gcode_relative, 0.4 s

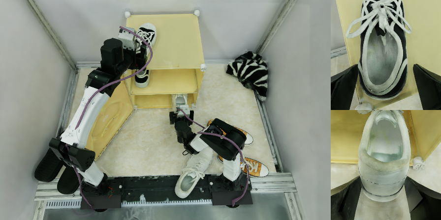R 363 -93 65, 98 0 -17, 0 -100 5, 68. L 471 110 395, 91 -32 -28, -34 -94 -1, 85. Camera -113 4 996, 47 -1 -88, -3 -100 0

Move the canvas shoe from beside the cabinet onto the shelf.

T1 G91 G1 X47.2 Y3.4 Z-3.2 A0.0 B-0.4 C0.1 S49.6
T2 G91 G1 X17.3 Y-5.7 Z-12.8 A0.7 B1.2 C0.3 S85.8
